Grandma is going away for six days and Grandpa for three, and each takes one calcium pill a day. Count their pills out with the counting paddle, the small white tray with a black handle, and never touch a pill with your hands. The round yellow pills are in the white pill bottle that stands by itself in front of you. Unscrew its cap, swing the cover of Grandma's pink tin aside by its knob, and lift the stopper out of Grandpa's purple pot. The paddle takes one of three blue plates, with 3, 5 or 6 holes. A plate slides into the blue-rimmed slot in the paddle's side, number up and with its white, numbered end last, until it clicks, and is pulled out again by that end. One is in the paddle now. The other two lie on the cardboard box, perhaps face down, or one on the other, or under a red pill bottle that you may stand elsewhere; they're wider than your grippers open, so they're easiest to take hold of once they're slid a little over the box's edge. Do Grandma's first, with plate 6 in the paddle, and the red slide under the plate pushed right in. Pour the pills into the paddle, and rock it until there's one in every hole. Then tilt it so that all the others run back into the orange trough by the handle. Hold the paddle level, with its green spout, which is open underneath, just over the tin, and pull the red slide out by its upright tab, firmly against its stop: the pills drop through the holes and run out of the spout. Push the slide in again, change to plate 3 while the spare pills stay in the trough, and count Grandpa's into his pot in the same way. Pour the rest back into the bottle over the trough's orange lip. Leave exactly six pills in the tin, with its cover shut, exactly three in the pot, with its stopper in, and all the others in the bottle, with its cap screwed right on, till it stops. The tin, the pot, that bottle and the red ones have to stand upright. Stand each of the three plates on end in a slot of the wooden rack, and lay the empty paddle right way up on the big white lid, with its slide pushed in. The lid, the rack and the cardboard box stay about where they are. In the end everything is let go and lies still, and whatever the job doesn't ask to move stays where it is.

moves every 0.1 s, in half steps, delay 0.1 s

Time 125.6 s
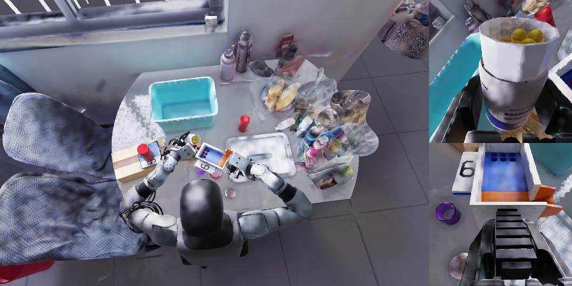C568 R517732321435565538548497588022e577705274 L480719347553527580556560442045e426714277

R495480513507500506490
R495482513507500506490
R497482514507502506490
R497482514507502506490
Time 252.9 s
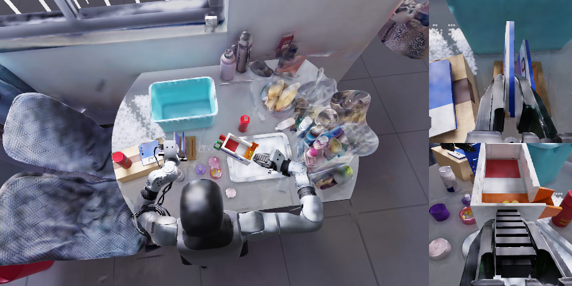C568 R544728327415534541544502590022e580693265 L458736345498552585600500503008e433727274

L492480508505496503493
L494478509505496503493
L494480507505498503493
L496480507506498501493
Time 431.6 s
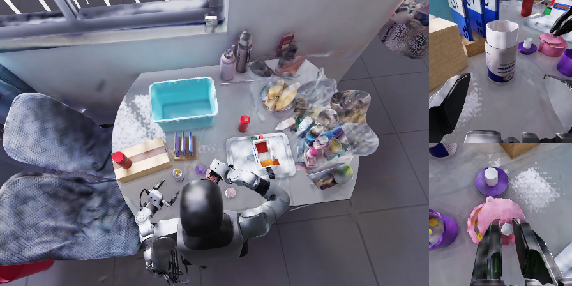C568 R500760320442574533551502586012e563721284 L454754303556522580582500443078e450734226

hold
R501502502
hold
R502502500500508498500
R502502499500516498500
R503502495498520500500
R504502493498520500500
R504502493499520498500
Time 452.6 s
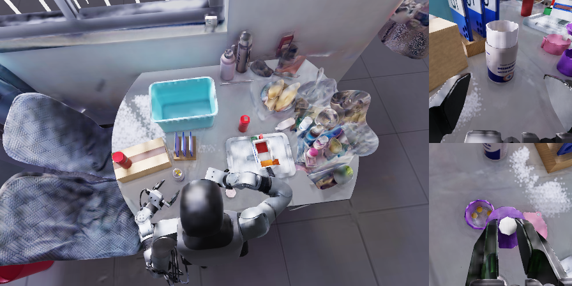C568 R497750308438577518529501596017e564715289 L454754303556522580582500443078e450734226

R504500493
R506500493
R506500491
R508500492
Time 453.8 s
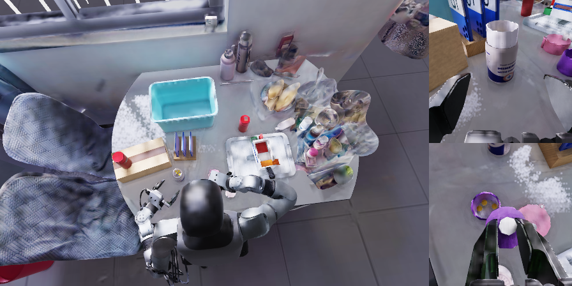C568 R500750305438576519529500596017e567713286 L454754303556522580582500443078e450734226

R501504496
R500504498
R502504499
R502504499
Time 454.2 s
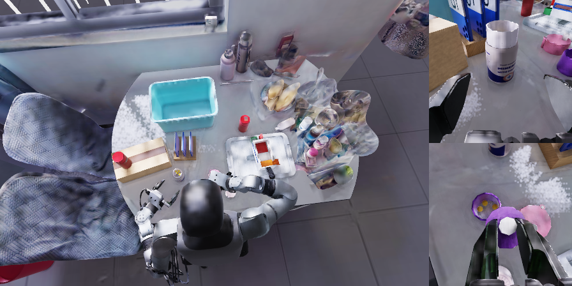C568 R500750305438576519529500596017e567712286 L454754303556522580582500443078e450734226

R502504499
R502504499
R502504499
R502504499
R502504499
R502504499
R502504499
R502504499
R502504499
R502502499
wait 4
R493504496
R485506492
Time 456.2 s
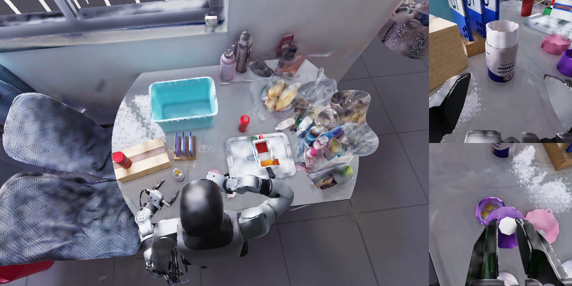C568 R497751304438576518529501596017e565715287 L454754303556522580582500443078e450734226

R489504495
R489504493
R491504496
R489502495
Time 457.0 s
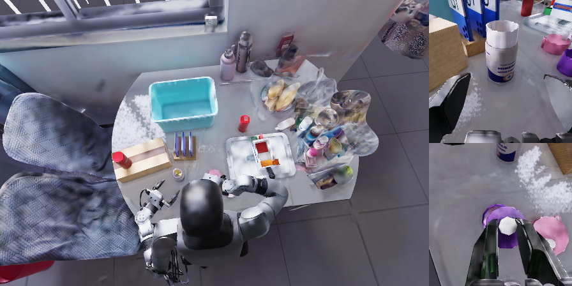C568 R493752302438576518530501596017e561718289 L454754303556522580582500443078e450734226

R491502496
R489502495e491496510
R489502493e491496510
R489502493
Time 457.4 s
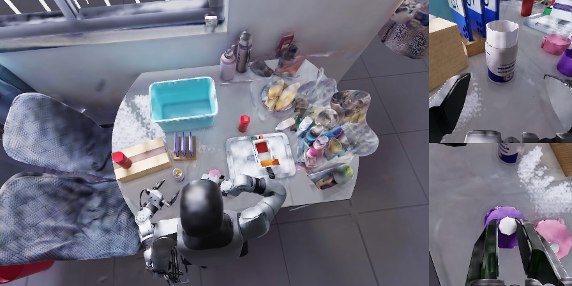C568 R492752302438577518529501596017e559719290 L454754303556522580582500443078e450734226

R489502493
R489500495
R490500498
R494500499
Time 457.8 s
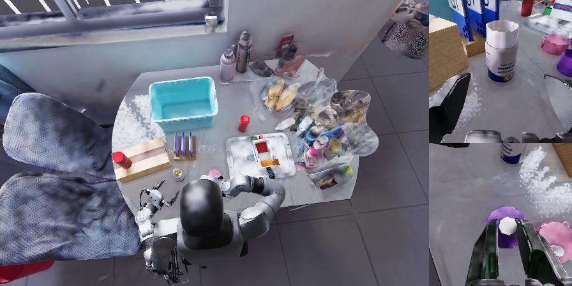C568 R490753301438577518530501595017e559719291 L454754303556522580582500443078e450734226

hold
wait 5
R498502501
R498506501
R498506501
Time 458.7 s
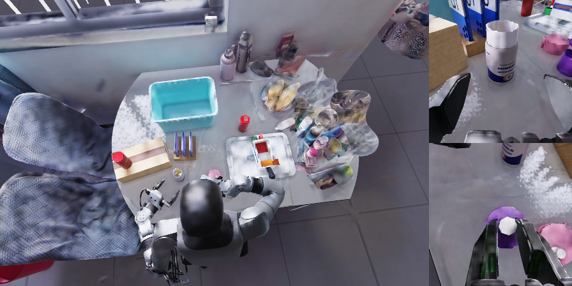C568 R490753301438577518529501596017e558719291 L454754303556522580582500443078e450734226

R498508501
R498510500
R500510500
R500510500
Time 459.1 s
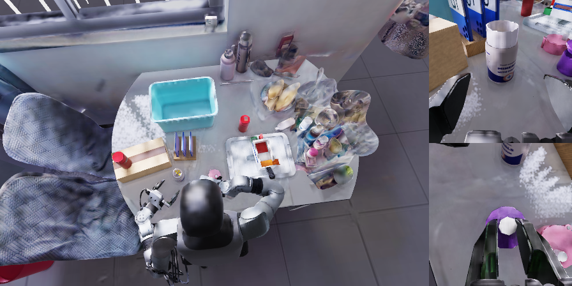C568 R489754301438576518529501596017e558719291 L454754303556522580582500443078e450734226

R500510500
R502512500
R500510498
R502510499
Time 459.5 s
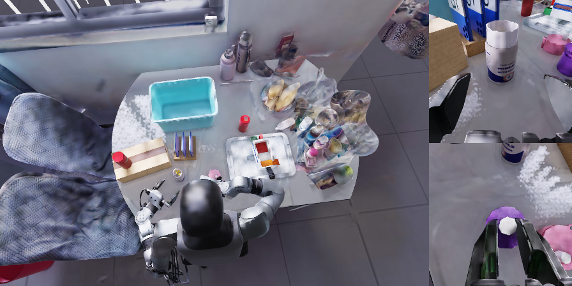C568 R489756301438576518529501596017e558720290 L454754303556522580582500443078e450734226

R502510500
R500512500
R502512500
R500508500
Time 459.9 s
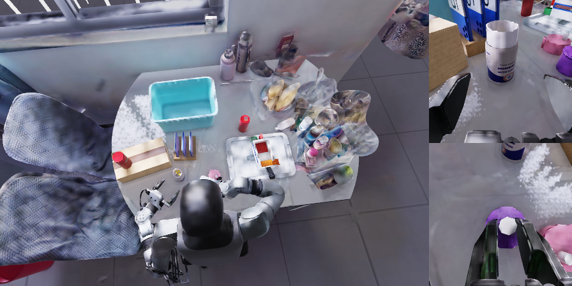C568 R489757302438576518529501596017e558720289 L454754303556522580582500443078e450734226

hold
R502504499
R502504499
R502504499
R502504499
R502504499
R502504499
R502504499
R502504499
R502504499499500498525
R502504499499500498525
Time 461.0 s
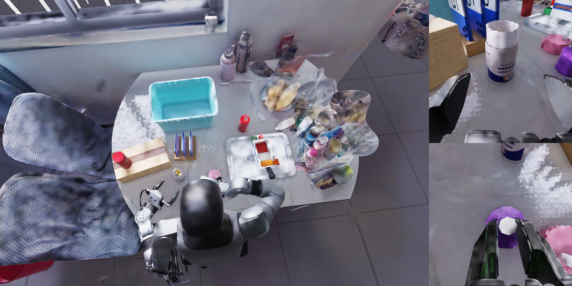C568 R489758302438576518529501596019e558721289 L454754303556522580582500443078e450734226

R502502499499500498519
R504502499
R504502501
R504502501
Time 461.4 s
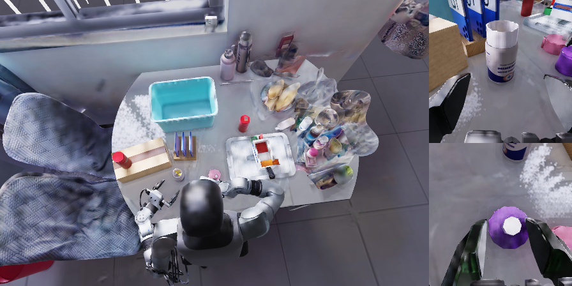C568 R489758301438576518529501596039e558721289 L454754303556522580582500443078e450734226

R504500501
R504500501
R504502501
R517462496500496498500
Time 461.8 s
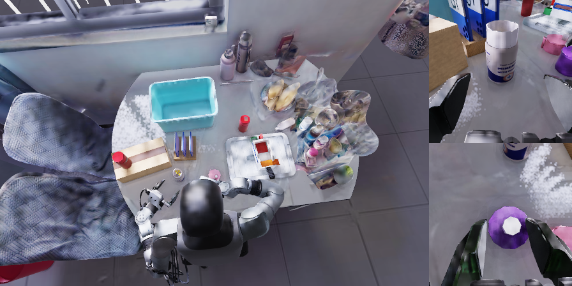C568 R489758301438576518529501596039e558720290 L454754303556522580582500443078e450734226

R531422493501492496500
R524422487506478493500
R513450481505466489500
R510480484508462483500
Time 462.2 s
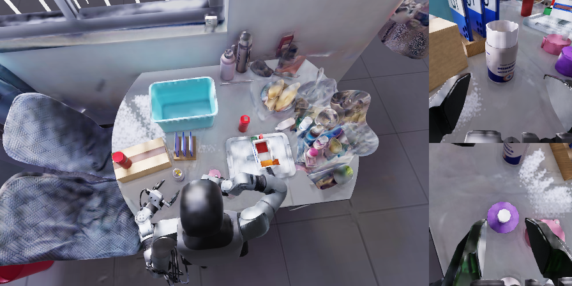C568 R493749301440578515521497598039e559714293 L454754303556522580582500443078e450734226

R511488488509462482500
R512494493511462480500e490448531
R512498495512462478500e489444528
R510502494511462480500
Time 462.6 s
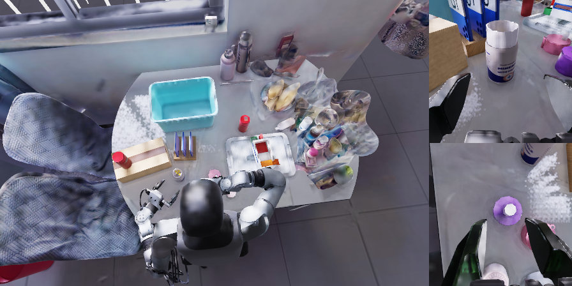C568 R495746299447584507497490599039e557708299 L454754303556522580582500443078e450734226

R506506491511462480500
R509506496513462481500
R510506500515464479500e481450518
R512508501515464479525e484448517
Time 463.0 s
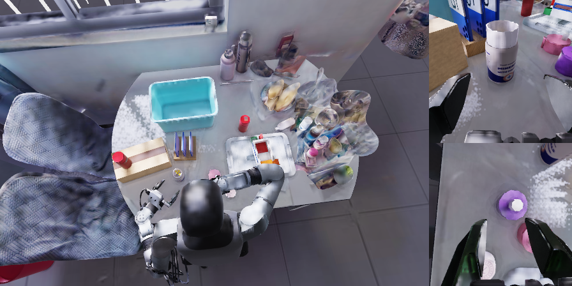C568 R496747297457590501472486595039e554700303 L454754303556522580582500443078e450734226

R513510499513464481525
R515514497509464480515
R515512499511462480500
R516512502513462481500
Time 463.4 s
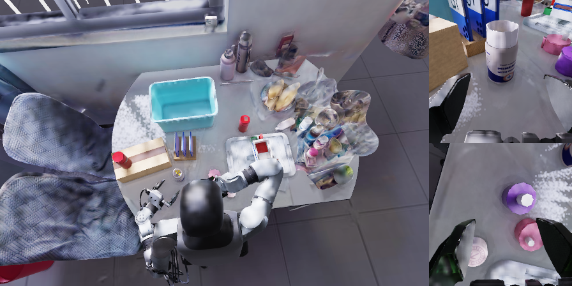C568 R499749297469595499450484585064e550692305 L454754303556522580582500443078e450734226

R518512500511460480500
R520512501511460482500
R522512501509460482500
R525512500508458483500
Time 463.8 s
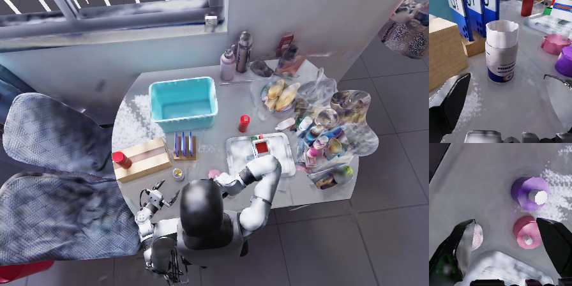C568 R502751297481598500430486570064e548687306 L454754303556522580582500443078e450734226

R526512502508458483500
R529510501506458485500
R529508501505462487500
R522504501504472493500
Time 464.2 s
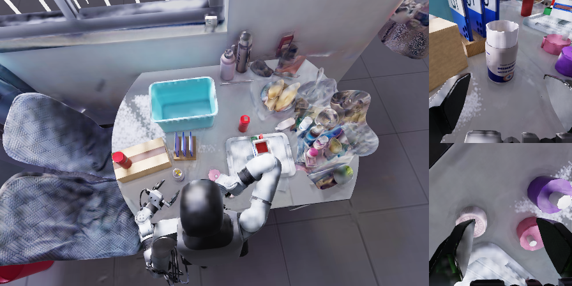C568 R507753296490600500414492550064e547682306 L454754303556522580582500443078e450734226

R520504501501474494500
R520502501501474494500
R520502503502474492500e501476494
R516502504503480495500e497480495
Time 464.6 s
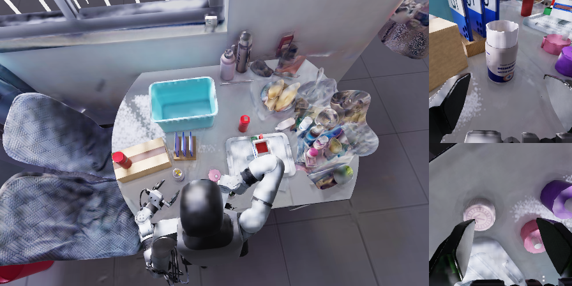C568 R511754296494600499407495535064e548680305 L454754303556522580582500443078e450734226

R516502502501482496500
R514500501500484498500
R514498503500484498500
R514500503503484497500
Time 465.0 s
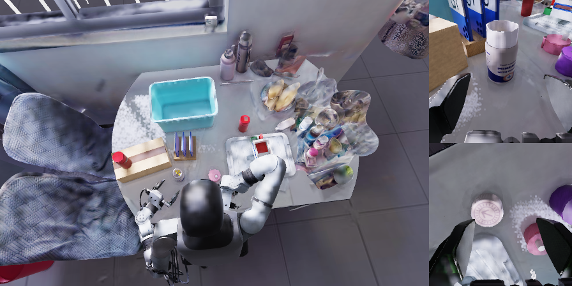C568 R514754296497600499403497525064e549677304 L454754303556522580582500443078e450734226

R514500503503486497500
R511500505502488499500
R508498502500490498500
R507498504500492498500
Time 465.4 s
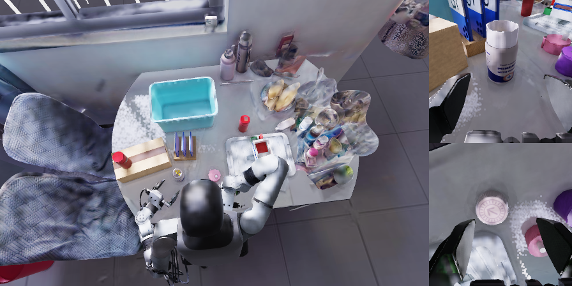C568 R516754296498600499402498517064e549676303 L454754303556522580582500443078e450734226

R507498504502492499500
R509498504502490499500
R509498504500490498500
R510498502500490498500
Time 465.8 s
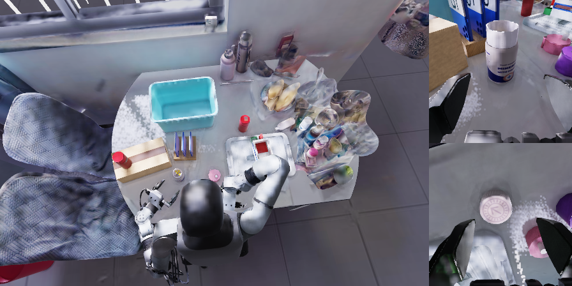C568 R517754296499600499401499512064e550675302 L454754303556522580582500443078e450734226

R511498505500490498500
R511498505502490499500
R512500503500490498500
R510500502500490498500
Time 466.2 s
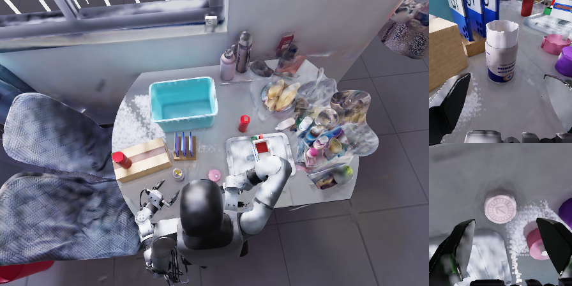C568 R519754296500600498400500506064e551674301 L454754303556522580582500443078e450734226

R507498504500492498500
R505498505
R503498505e509502496
R503498505e509504496
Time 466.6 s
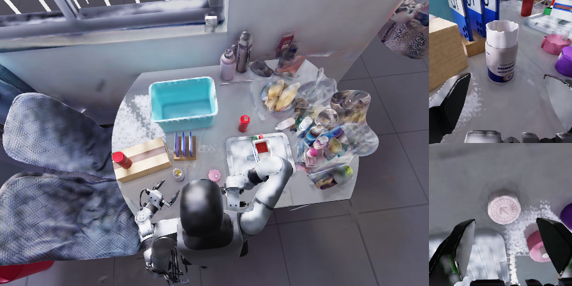C568 R520754295501600498400501502064e552674301 L454754303556522580582500443078e450734226

R499498506
R497498505
R497498503
R499498504
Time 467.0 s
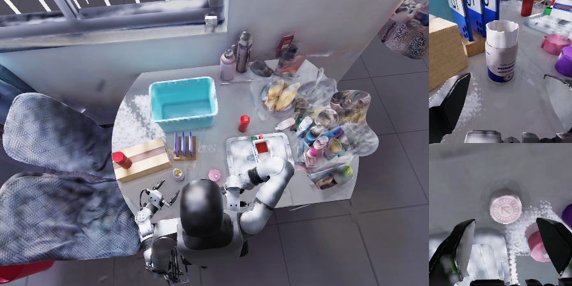C568 R520754296501600498400501502064e553675301 L454754303556522580582500443078e450734226

R499498504
R499498504
R499498504
R499498504
R499498504
R499498504
R499498504
R499498504
R499498504
R499498504
R499498504
R497500503
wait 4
R500504502 L504506509
R500510502 L508512518
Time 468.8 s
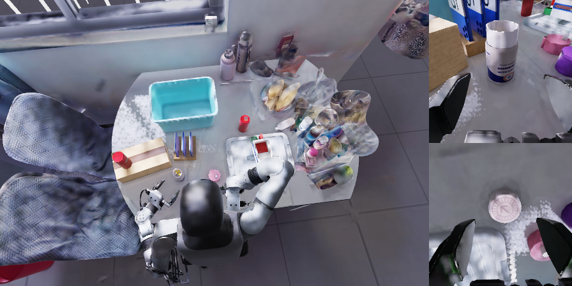C568 R520754296501600498400501501064e553675301 L454754303556522580582500443078e450734226

R500514502 L513518524
R500516502 L515520524
R501516502 L515520524
R501516502 L516520527
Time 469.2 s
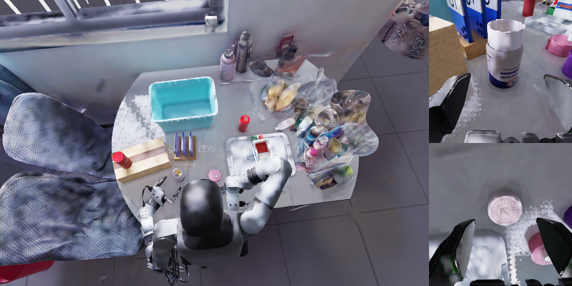C568 R520756296501600498400501501064e552676302 L456756308556521580582500443078e450736229

R501516502 L515520524
R501516502e505520503 L519518525
R501516502e508520502 L519516523
R499512504 L519512523
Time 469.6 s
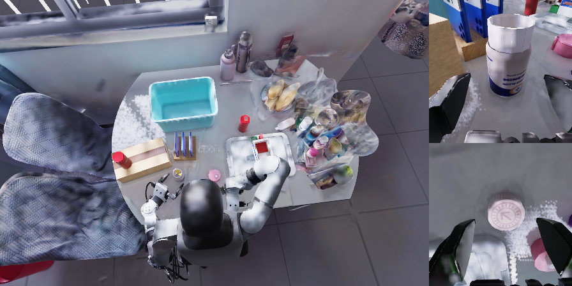C568 R520759296501600498400501502064e551679303 L459758312555522580582500443078e451738233

R499510504 L518512521
R499510504 L518510521
R500510502 L516510518
R500508500 L517508516
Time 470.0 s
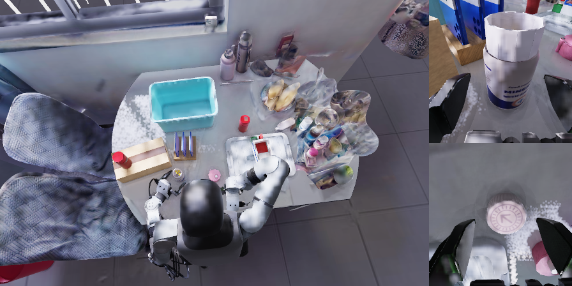C568 R520761296501600498400501502064e552681304 L461760316555522580582500443078e451739236

R500508500 L515508514
R502508500 L513506514
R502508500 L512506511
R502508500 L512506511
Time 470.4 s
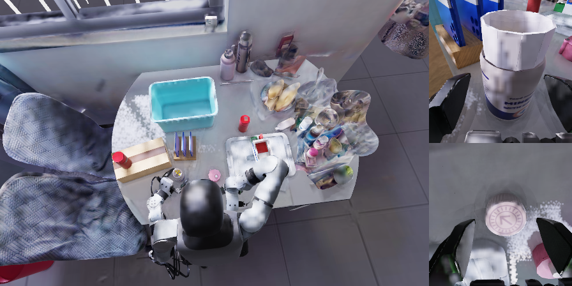C568 R520762297501600499400501502064e551682304 L463761318555522580582500443078e451740238

R502506499 L510504509
R502506499 L507502506500502500460
R502508499 L506502501500502500460
R502510499 L506500501500502500460
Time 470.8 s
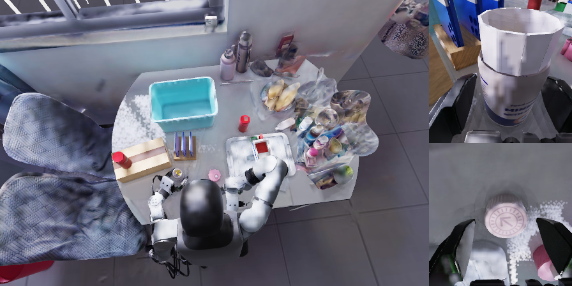C568 R520763297501600499400501502064e551683304 L463761319555522580582500443055e452741239

R502510499 L506498501502500500460
R502510499 L506498501502500500460
R502510499 L506498501502502500460
R502512499e506514499 L506498501
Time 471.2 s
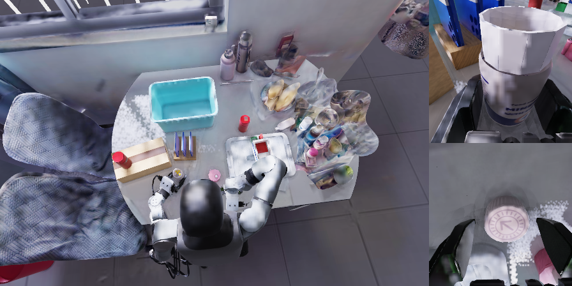C568 R520765297501600498400501502064e550685305 L463762319555522581583500444046e452741239

R502510499e506514499 L506500501
R498508501 L504500501
R499506504 L504500501
R500508502 L504500501
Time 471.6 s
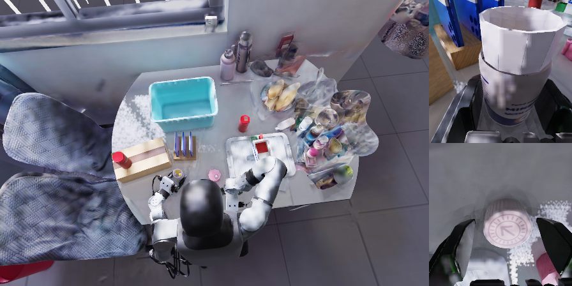C568 R520767297501600498400501502064e551687305 L463761319555522581583500444046e452741239

R500508500 L504500501
R500504498500500502460 L504500501
R500502498500500500460 L504500501
R502500499500500500460 L504500501
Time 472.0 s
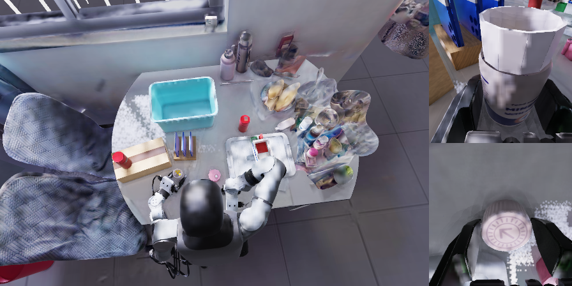C568 R519768297500600499400500502049e551688305 L463761319555522581583500444046e452741239

R502502499500500500460 L504500501
R502500499500500500460
R503500497500500500460
R503500497
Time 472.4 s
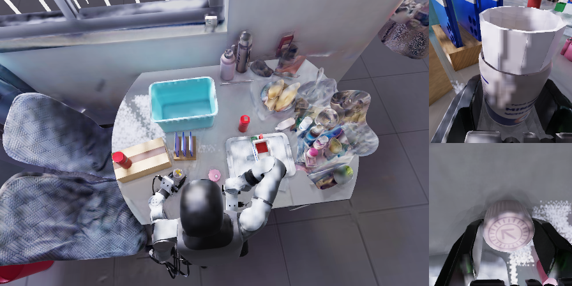C568 R519768297500600499400500502046e551688305 L464761319555522580582500443046e452741239

R503500497
R503502497
R503502497
R503500497
R503500497
R503500497
R503500497
R503500497
R503500497
R503500497
R503500497
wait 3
R502458500500496500490 L498456501
R501416504 L496412501501502502490
